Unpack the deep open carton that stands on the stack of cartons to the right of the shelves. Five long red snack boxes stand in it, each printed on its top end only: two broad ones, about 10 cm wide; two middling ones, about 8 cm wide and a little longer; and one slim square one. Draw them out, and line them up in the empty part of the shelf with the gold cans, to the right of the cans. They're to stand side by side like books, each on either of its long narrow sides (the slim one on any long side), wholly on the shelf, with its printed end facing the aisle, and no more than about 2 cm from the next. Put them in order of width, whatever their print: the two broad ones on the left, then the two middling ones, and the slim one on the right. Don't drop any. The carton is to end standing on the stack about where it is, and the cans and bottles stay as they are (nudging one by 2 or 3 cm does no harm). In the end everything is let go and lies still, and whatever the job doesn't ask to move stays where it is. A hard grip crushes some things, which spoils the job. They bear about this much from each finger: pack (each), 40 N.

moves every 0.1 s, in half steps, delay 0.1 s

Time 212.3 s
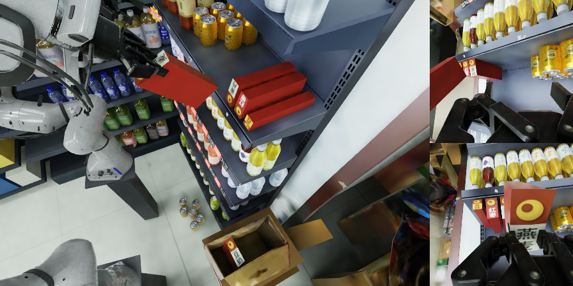C558 R471587364565570529464495593035e378595249 L441596433584552483519500598088e306632389

R536464584496484482490
R549486573500488479490
R556502565503490479490
R559516551503492479490
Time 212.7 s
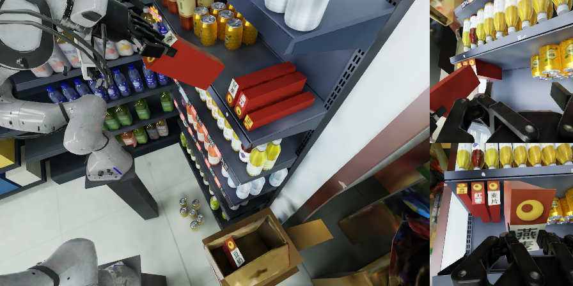C558 R476583375568565534458497591035e385592254 L441596433584552483519500598088e306632389

R559530542503496479490
R559538534505498478490
R558542532505500478490
R558544527505500478490
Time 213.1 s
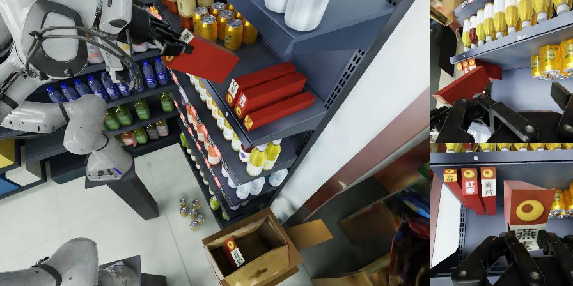C558 R486587381572558538455497589035e387592257 L441596433584552483519500598088e306632389

R559544526505500478490
R559542526505500478490
R559542526505500478490
R559544526505500478490
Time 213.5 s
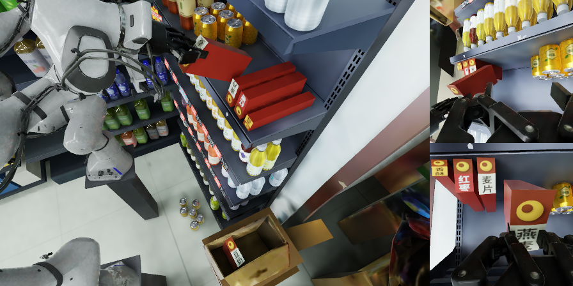C558 R495593385577550540455498589035e388592260 L441596433584552483519500598088e306632389

R559544526505500478490
R557548525505500478490
R555550524504500480490
R553556520503500481490
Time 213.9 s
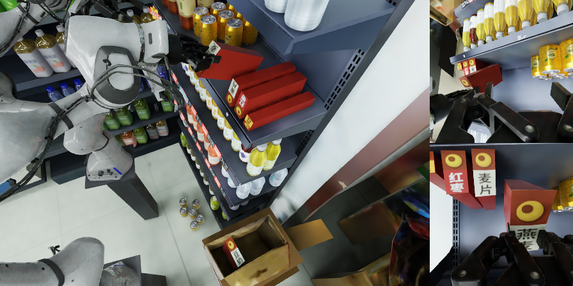C558 R503600389581541542455498589035e389593265 L441596433584552483519500598088e306632389

R549560518502500483490
R543560512501502485490
R537562507500502488490
R529560502498504492490
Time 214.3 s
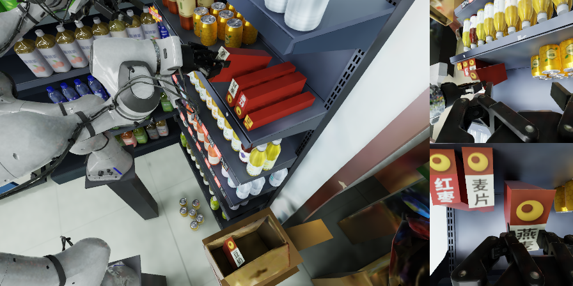C558 R510606393583534545453497588035e391594271 L441596433584552483519500598088e306632389

R524560497495504493490
R523560496494504494490
R521558495494504494490
R522556494496504495490
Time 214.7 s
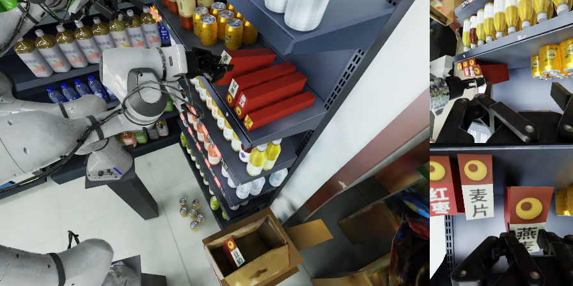C558 R512611394583532545453497588035e390596276 L441596433584552483519500598088e306632389

R520550493495504497490
R518548492495506497490
R518548492495504497490
R517548494495504497490
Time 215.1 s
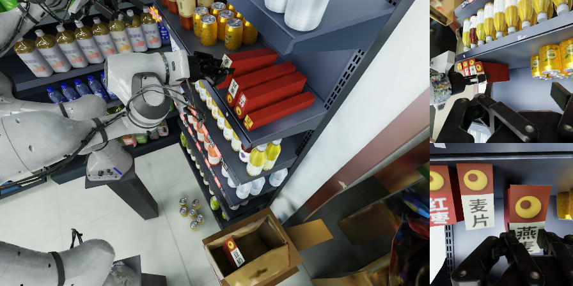C558 R513614395584531545453497588035e389597278 L441596433584552483519500598088e306632389

R518546492495504497490
R518542492495504497490
R516536493495504497490
R514532492495504497490
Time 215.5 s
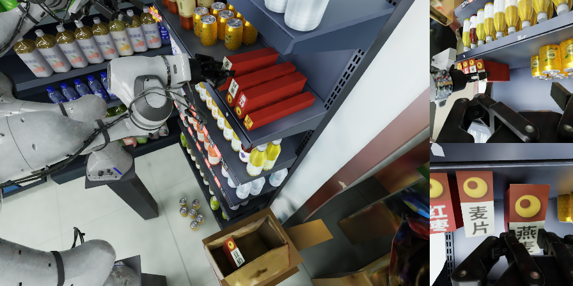C558 R514616395584531545453497588035e389598280 L441596433584552483519500598088e306632389

R514530492495504497490
R514530492495504497490
R514528492495504497490
R512526491495504497490
